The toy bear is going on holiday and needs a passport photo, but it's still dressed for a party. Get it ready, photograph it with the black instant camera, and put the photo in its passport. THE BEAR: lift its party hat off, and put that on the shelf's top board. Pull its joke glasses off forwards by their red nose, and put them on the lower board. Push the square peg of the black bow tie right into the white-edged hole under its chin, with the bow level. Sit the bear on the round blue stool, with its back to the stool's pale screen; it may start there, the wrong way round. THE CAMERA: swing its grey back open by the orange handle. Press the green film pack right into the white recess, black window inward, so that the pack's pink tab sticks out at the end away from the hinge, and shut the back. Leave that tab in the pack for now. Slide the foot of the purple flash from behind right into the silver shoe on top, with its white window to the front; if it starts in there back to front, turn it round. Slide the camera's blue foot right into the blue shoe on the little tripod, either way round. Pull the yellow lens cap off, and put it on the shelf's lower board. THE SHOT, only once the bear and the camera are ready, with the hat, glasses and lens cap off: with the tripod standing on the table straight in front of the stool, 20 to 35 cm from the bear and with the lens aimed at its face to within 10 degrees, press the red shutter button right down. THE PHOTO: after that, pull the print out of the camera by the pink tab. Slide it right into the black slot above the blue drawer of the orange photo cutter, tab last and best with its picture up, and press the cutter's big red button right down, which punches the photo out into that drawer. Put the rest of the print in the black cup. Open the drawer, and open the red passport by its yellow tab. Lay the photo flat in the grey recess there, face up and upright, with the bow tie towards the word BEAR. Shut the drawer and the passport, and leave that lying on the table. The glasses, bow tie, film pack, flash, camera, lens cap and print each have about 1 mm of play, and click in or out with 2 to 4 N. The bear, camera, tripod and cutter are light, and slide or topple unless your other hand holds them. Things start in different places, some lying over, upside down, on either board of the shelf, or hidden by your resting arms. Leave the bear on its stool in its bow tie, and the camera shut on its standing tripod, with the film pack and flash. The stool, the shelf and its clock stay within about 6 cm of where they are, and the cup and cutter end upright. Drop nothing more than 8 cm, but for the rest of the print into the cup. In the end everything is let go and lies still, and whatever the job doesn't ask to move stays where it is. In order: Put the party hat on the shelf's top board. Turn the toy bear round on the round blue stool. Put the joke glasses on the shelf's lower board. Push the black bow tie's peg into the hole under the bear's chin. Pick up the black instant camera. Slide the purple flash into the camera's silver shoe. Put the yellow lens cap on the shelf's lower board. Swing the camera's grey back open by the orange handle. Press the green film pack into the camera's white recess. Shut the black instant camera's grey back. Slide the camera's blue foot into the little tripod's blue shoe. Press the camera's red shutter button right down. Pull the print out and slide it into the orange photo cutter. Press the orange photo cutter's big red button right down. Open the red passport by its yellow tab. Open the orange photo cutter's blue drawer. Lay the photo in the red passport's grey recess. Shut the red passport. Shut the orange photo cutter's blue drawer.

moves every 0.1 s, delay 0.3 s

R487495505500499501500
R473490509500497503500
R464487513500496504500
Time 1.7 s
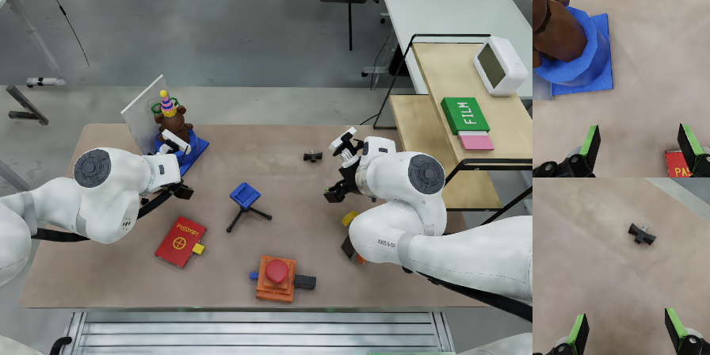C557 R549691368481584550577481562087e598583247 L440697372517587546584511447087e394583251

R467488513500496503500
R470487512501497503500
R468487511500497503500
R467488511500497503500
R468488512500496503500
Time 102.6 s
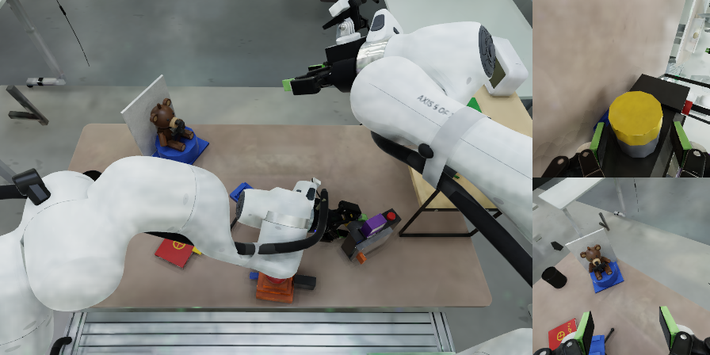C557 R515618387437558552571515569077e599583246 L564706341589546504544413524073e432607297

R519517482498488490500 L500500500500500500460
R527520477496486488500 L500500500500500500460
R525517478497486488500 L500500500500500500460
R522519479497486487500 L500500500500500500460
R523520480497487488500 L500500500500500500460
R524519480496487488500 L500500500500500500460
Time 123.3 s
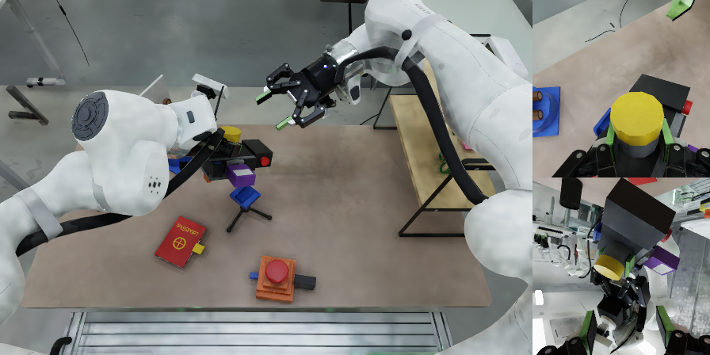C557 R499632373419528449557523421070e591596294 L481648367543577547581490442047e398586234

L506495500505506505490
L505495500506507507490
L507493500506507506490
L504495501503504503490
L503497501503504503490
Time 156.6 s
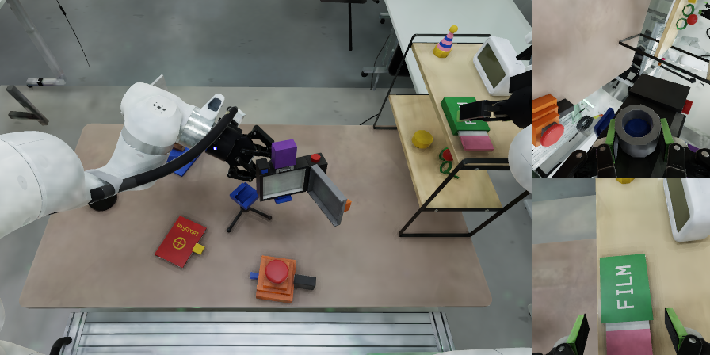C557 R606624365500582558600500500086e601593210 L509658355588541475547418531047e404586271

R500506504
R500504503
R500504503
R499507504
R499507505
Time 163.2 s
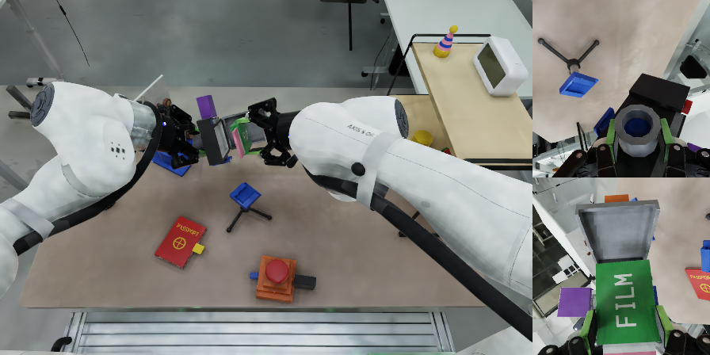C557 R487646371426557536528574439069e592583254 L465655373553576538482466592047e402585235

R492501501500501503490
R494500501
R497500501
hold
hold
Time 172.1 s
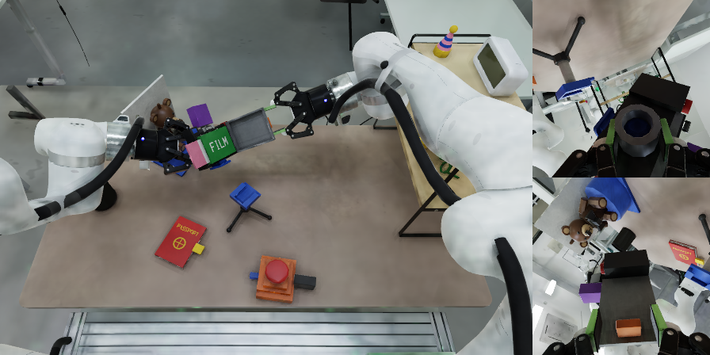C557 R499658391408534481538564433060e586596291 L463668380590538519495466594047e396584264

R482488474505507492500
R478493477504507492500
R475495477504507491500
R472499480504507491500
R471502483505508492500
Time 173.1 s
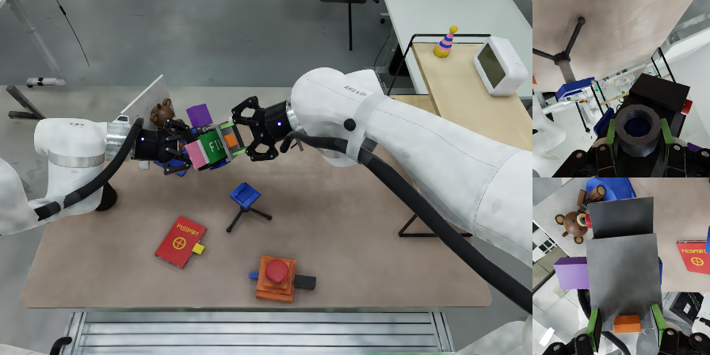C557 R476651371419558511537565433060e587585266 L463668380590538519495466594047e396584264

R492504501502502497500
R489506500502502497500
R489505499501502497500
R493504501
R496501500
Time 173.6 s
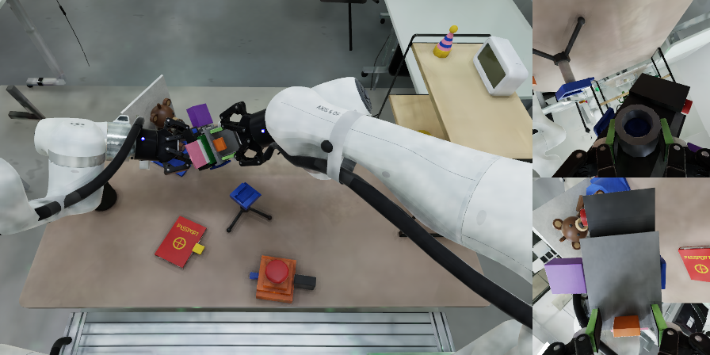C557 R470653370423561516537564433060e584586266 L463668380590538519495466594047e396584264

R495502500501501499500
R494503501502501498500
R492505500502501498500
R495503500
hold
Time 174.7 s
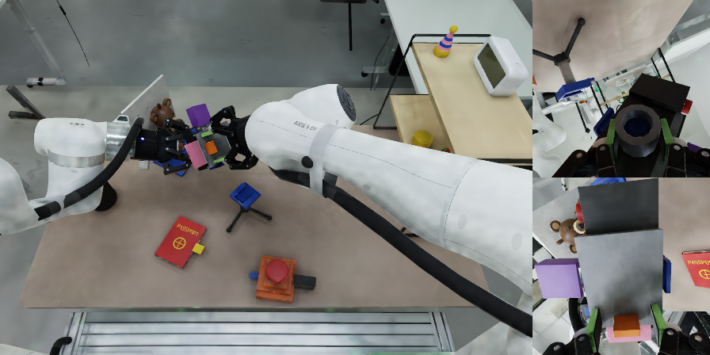C557 R468655370425563520537565434060e583586266 L463668380591538518496466594047e396584264

R491504477504503489500
R484502470506505486500
R485501469507504486500
R490505480505504489500
R487506480505504489500
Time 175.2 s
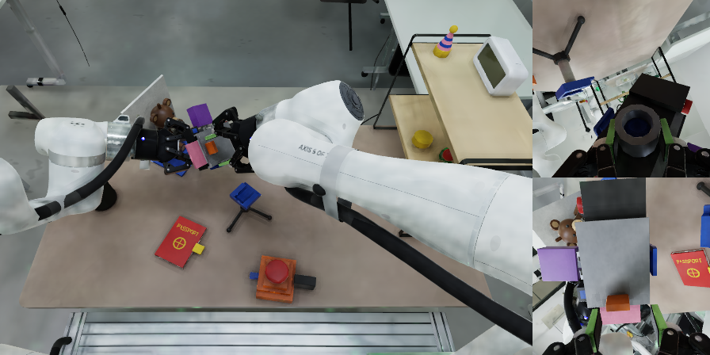C557 R468650361434571524543563436060e586584261 L463668380591538519495466594047e396584264

R487506478507504486500
R488503481505504489500
R489504483505504489500
R491509486507503485500
R486511479509505482500
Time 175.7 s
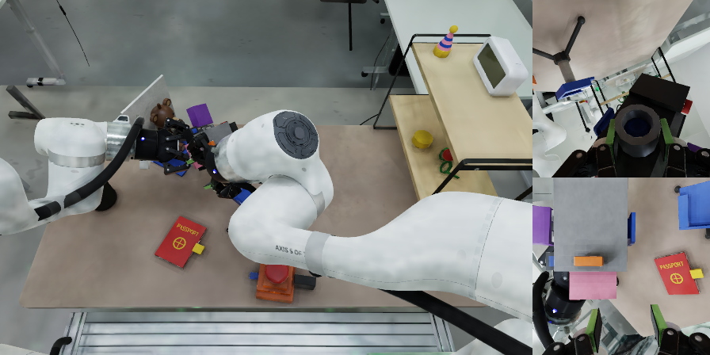C557 R461653348452580535553558438060e585584258 L463668380591538519495466594047e396584264

R488510480508505484500
R495511488508505484500
R495513489508505483500
R496515489509505483500
R497513491509505484500
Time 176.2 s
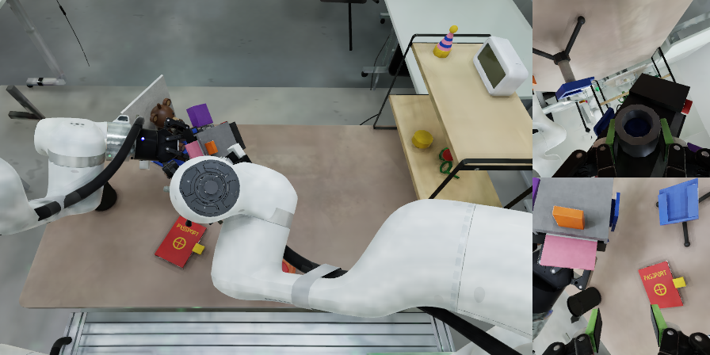C557 R457659339479586547565549441060e578586261 L463668380590538519495466594047e396584264

R499514493508505484500
R500515495508505483500
R501516497508504483500
R503517498508504484500
R506516499508505484500
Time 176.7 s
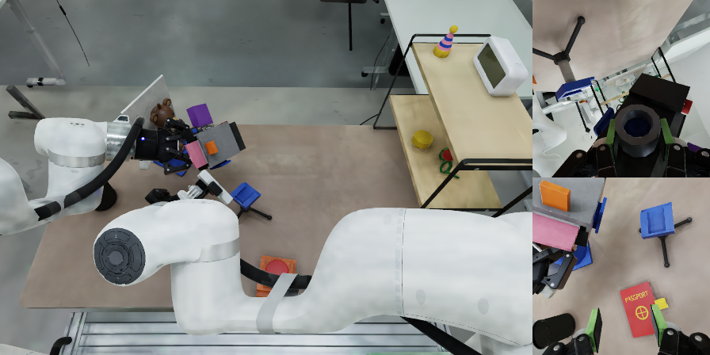C557 R456668334510580559573535441060e566592267 L463668380590538519495466594047e396584264

R506516501508505483500
R507518503508504483500
R508519505508504484500
R512519507508504484500
R512519508508504483500
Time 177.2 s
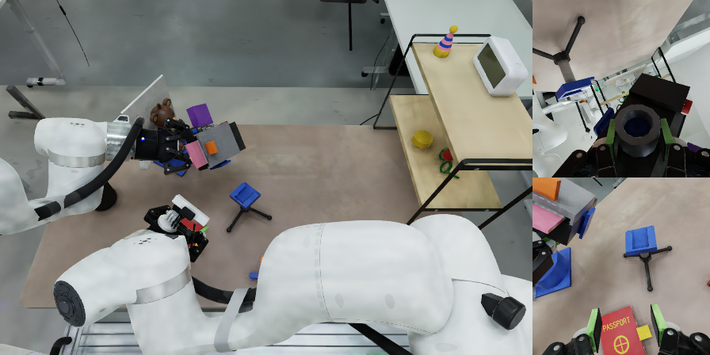C557 R460678334538563567577519439060e550603271 L463668380590538519495466594047e396584264

R513521509508504483500
R513521510508504484500
R516519515506503487500e484524507
R517515518505502490500e492516509
R514509515502502494500
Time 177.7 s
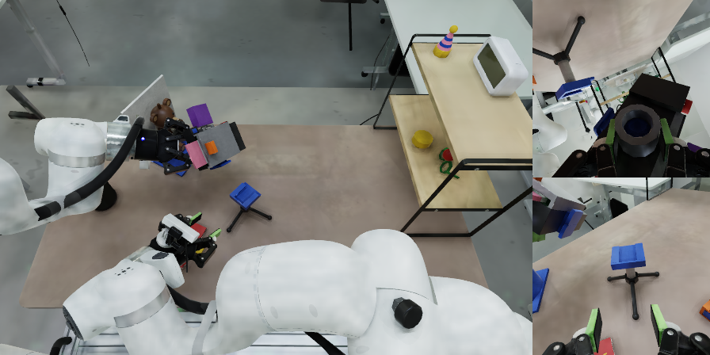C557 R467690338559539571576504435060e537615272 L463668380590538519495466594047e396584264

R511506512
R508503509
R510503512
R509503512
R507502508
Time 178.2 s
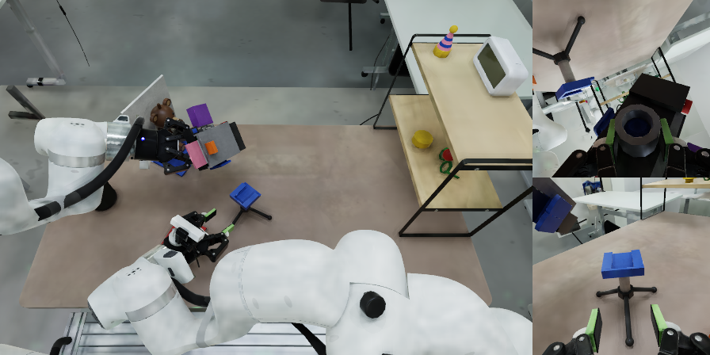C557 R474696344565529570574499433060e534621275 L463668380590538519495466594047e396584264

R505501505
R504501505
R504502505
R505502506
R505501506
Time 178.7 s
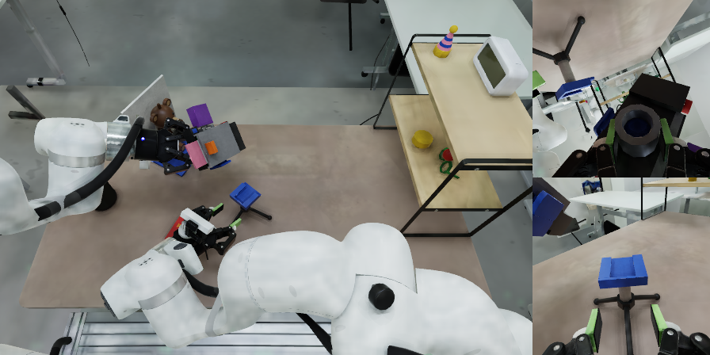C557 R478698349565530570574499433060e536619277 L463668380590538519495466594047e396584264

R503500504
hold
hold
hold
hold
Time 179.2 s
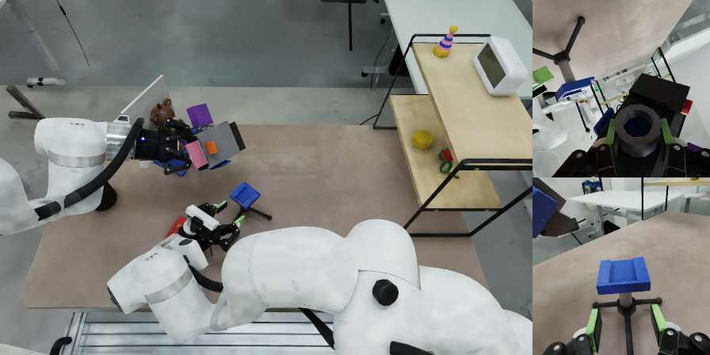C557 R480698351565530570574499433060e537618278 L463668380590538519495466594047e396584264

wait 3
R505502506500500500489
R510505511500500500489
R509505511500500500492
R507503508
R505502505
R506503506
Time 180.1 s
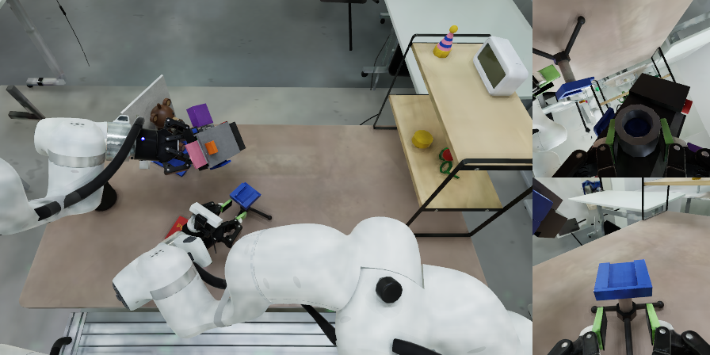C557 R483700354564530570574499433048e538618279 L463668380590538519495466594047e396584264

R504503506
R503501504
R503501503
R505502505
R505502506
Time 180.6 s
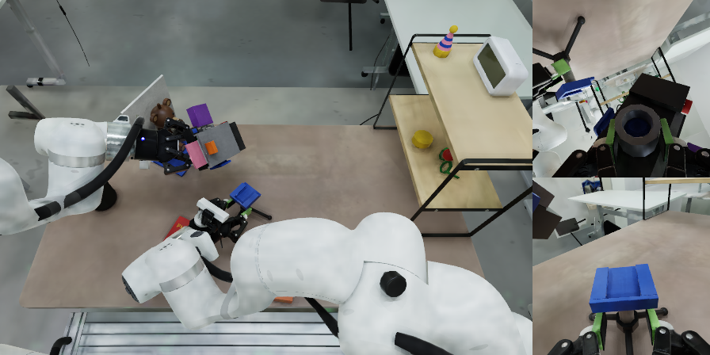C557 R485701357564530571574499433048e539617280 L463668380590538519495466594047e396584264

R504501505
R501500502
hold
hold
hold
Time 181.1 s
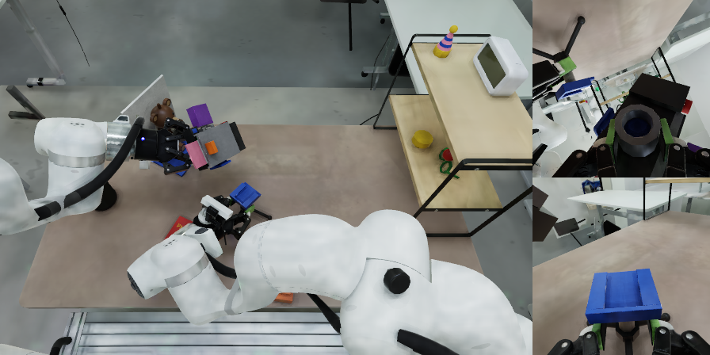C557 R487701359564530571574499433048e540616281 L463668380590538519495466594047e396584264

R500500499500500500460
R500500499500500500460
R500500500500500500460
R500500500500500500464
R500500500500500500474
R500500500500500500481
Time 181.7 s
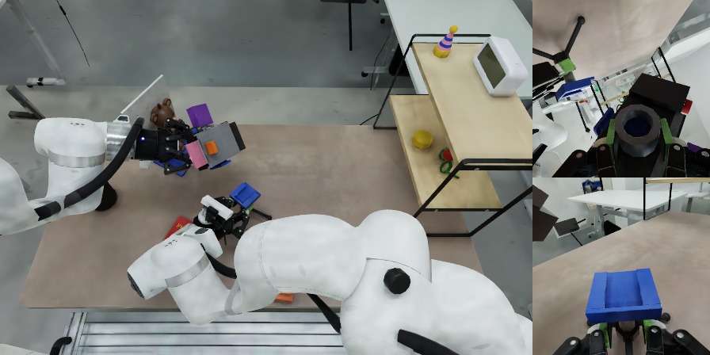C557 R487701359564530571574499433026e540616281 L463668380590538519495466594047e396584264

R500500500500500500481
R500500500500500500481
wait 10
R500485500
R500470500
R500459500498497500490
R501461499496493501490
R502464500493488503490
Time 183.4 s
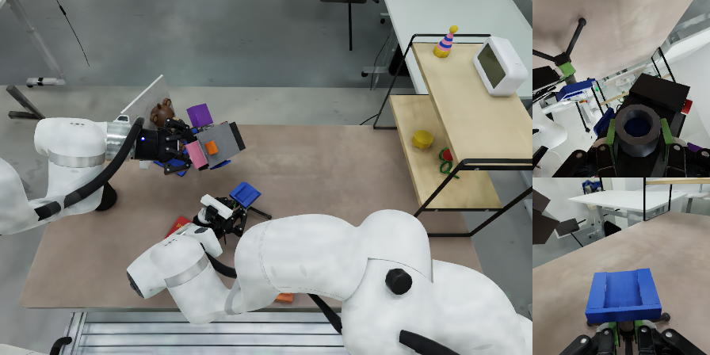C557 R487696359564529571574500433019e543613280 L463668380590538519495466594047e396584264

R503462501492485503490
R503461501491484503490
R502464501491484503490
R501470500491484504490
R502472501491484504490
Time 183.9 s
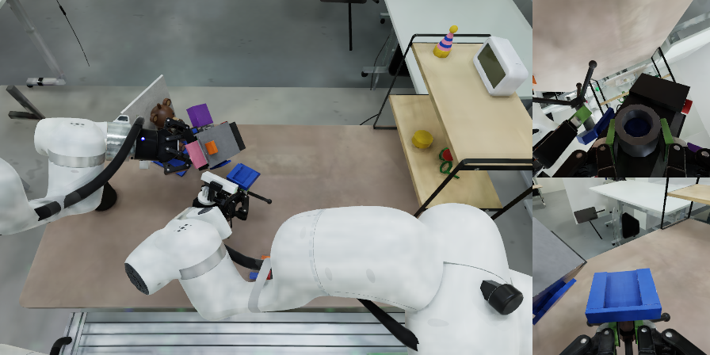C557 R487675359547540579587496450019e559597272 L463668380590538519495466594047e396584264

R502479499491484503490
R501482500490484503490
R501488500490485504490
R501490501490485504490
R501495500491484504490
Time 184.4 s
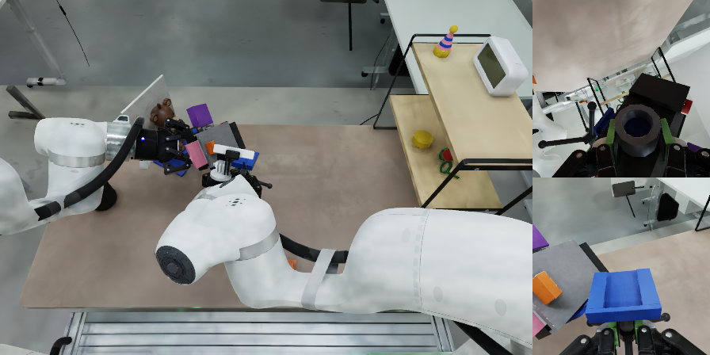C557 R486661359520555581598496478019e578586261 L463668380590538519495466594047e396584264

R500496499491484504490
R501498499491484504490
R500498499490484503490
R500500500490484504490
R500500500490484504490
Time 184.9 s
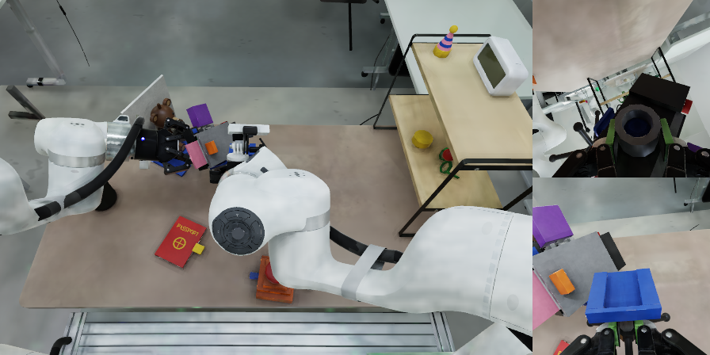C557 R486658359494568573600502507019e589583254 L463668380590538519495466594047e396584264

R500502499491484504490
R500502498491484504490
R500504498491484504490
R499505498490483504490
R499506498490483504490
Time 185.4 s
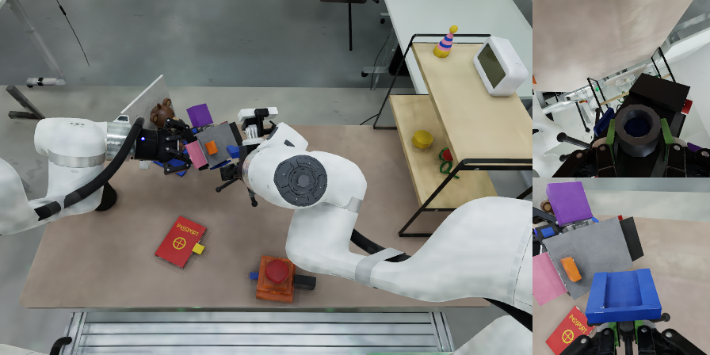C557 R487659359471577556593511534019e594583254 L463668380590538519495466594047e396584264

R498506499490483505490
R498508500490484505490
R497509501491484504490
R498509501492485504490
R498508501493488504490
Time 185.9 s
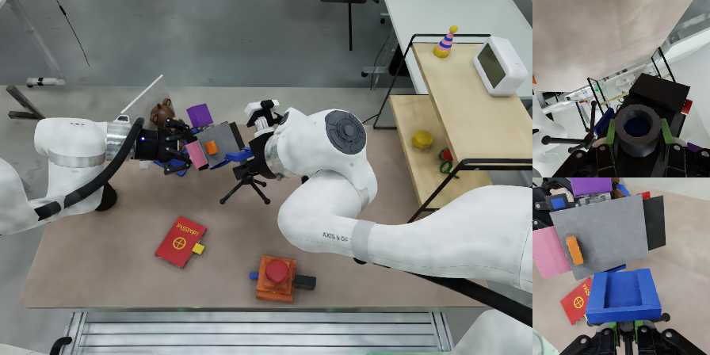C557 R487663358452582531579525556019e596583258 L463668380590538519495466594047e396584264

R498506501494490503490
R498502501497494502490
R498502501497494502490
R498504500496493502490
R499506501494491503490
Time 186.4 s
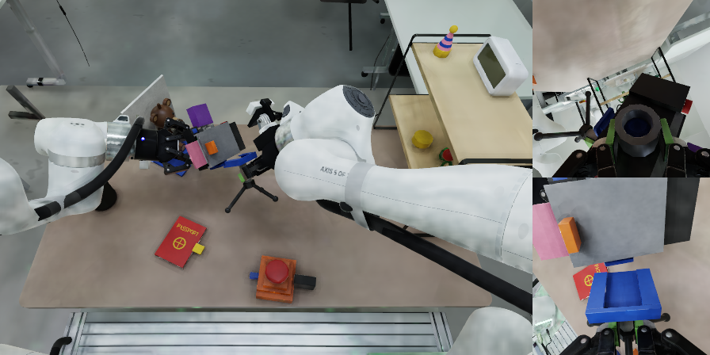C557 R487667358444582511565535567019e593584262 L463668380590538519495466594047e396584264

R498504504496493503490
R498501502498496502490
R498499501
R498498500
R499498501
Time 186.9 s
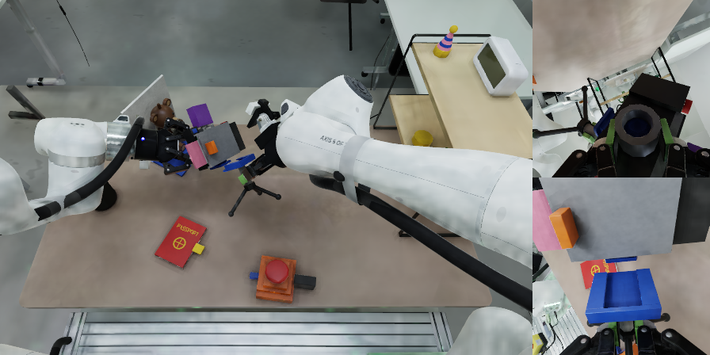C557 R487670358441581499556542572019e590585265 L463668380590538519495466594047e396584264

R500498501
R500498501
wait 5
R495503502
R492506503
R493506504
R495504504
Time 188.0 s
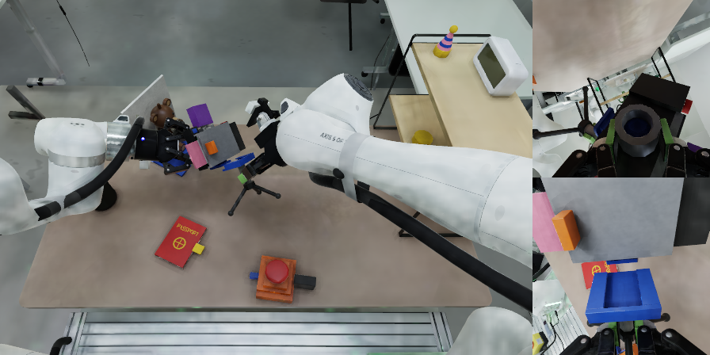C557 R487669358440580499555542572019e589585265 L463668380590538519495466594047e396584264

R496500504
R495502503
R494505503
R494505502
R494505503
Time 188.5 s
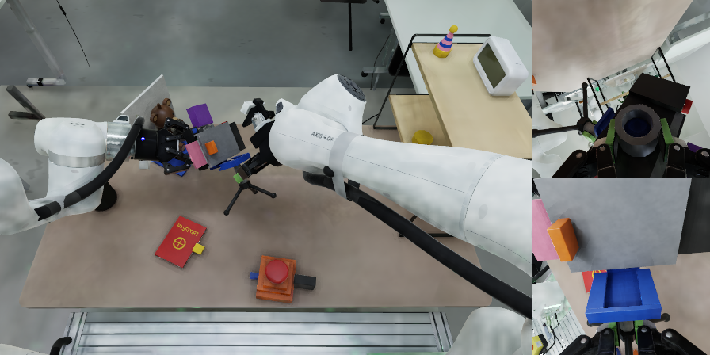C557 R484671359441580499555542572019e586585267 L463668380590538519495466594047e396584264

R495504502
R497503502
R498501501
hold
hold
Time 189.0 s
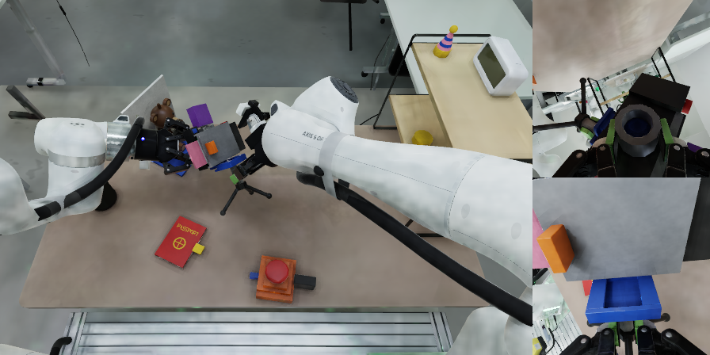C557 R482673360441580499555542572019e582586268 L463668380590538519495466594047e396584264

R494506502
R489510503
R488510504
R490507503
R493505502
R493505501
R493506501
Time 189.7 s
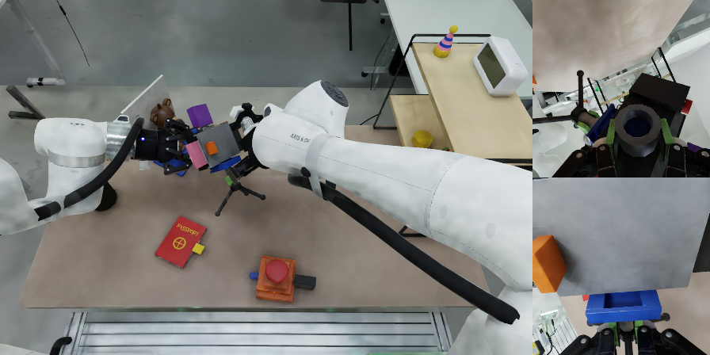C557 R478676361441581499556542572019e578587269 L463668380590538519495466594047e396584264

R496503501
R496503501
R494504501
R493505502
R495503501
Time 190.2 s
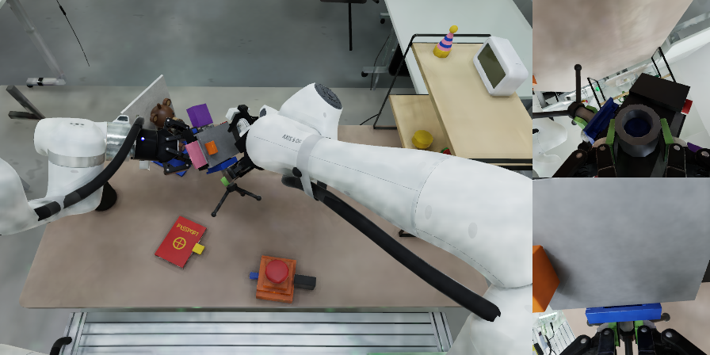C557 R476678362441580499555542572019e576588270 L463668380591538519495466594047e396584264

hold
hold
hold
R499500500500500501526
R499500500500500501526
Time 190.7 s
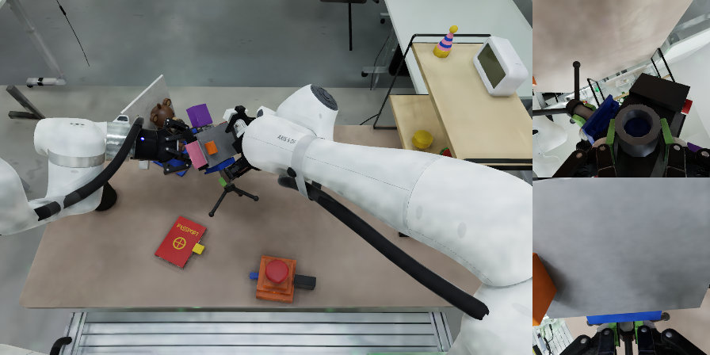C557 R474679362441581499555542572019e574589270 L463668380590539519495466594047e396584264

R499501500500500500526
R501501501500501499518 L497502502
R502501501500501499509 L497502501
hold
hold
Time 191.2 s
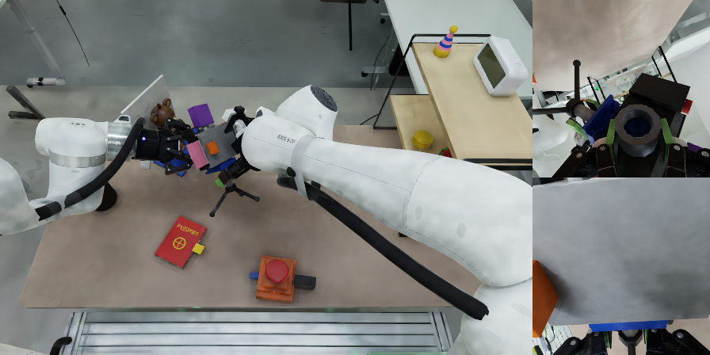C557 R474679362440580499555542572044e574589270 L463668380591538519495466594047e396584264

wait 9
R509488501
R518477501
R527471500
R530477499499501499500
R521488500
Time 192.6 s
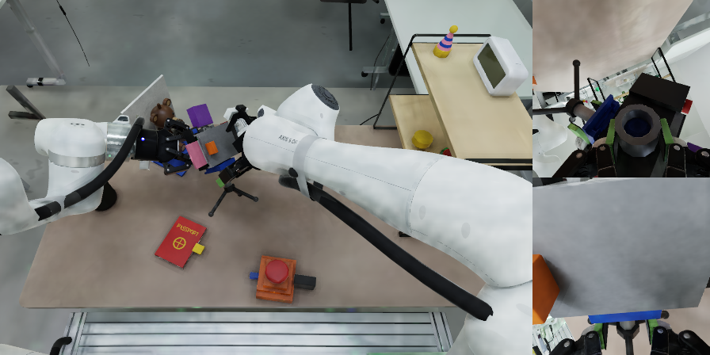C557 R477675362440580500556542572045e577588269 L463669380590538519495466594047e396584264

R522489499500503497500 L505500501505500502490
R527488500500504496500 L510500502509500504490
R535486500501505496500 L514500502510499505490
R534484500501504497500 L514500501510500506490
R533487500501504496500 L512501502510500506490
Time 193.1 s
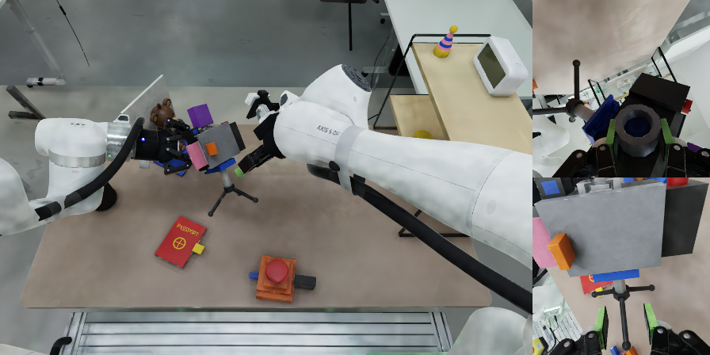C557 R490666362444583502561540569045e590585265 L464668380590539521497459591047e396584263

R532487500501505496500 L512501503509500505490
R533486499501505496500 L513501503509499505490
R533486499502505496500 L512501503510499506490
R532486500502505496500 L513500502510500506490
R532486500503506497500 L513500501510500505490
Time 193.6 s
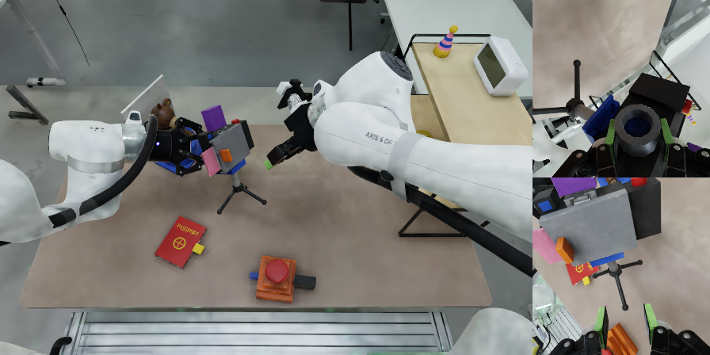C557 R508658362449585508569535564045e604584258 L471669381586543527502444583047e397584261

R532487499503506497500 L512500503510500505490
R531487499503506497500 L511500503509499505490
R518492499501503497500 L508500501505499503490
R506498500 L510500502508500504490
R498501501 L515500503513501507490
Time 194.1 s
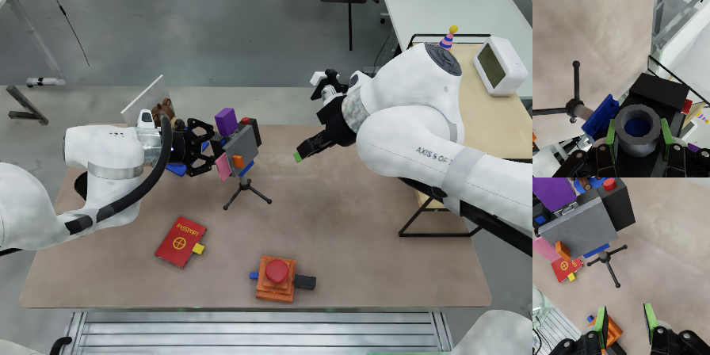C557 R525651362455587518577528558045e614584251 L477669381582546535509430571047e399584259

R499501501 L519500504514499508490
L517501504511499506490
L510502504509500505490
L505501503505500503490
L506501502504499502490
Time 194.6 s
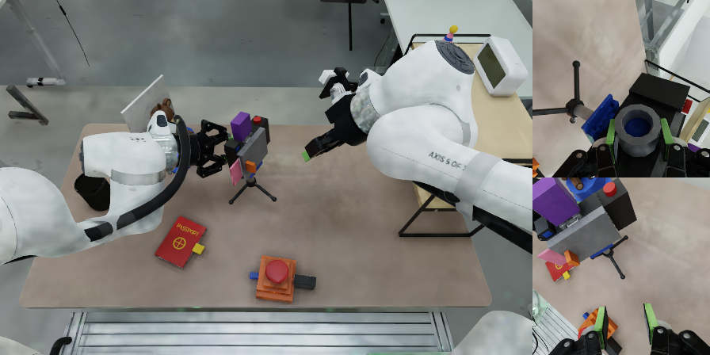C557 R526651362456588518577527557045e616585249 L484669381577546543517419556047e400584259

L507500502505500503490
L508501503506500503490
L509501503506500504490
L508501503506499503490
L505501502503499502490
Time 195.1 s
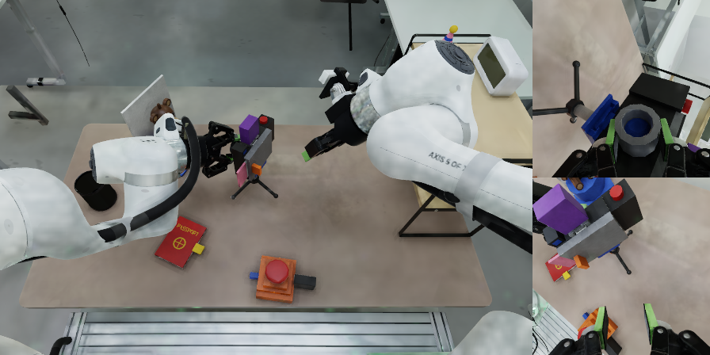C557 R526651362457588518578527557045e616585249 L487669382576546547522415548047e402584261

L503500501
hold
hold
hold
L500508501
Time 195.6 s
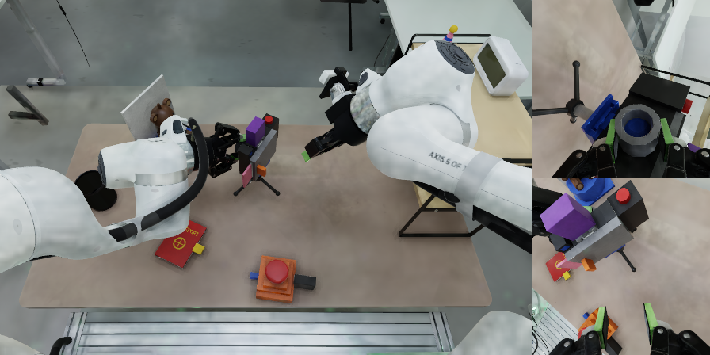C557 R526650362456588518577527557045e616584249 L489669383574545550524413543047e403584262

L500513501
L501515501
L501510501
L500505501
L500506500
L500506500
L500508500
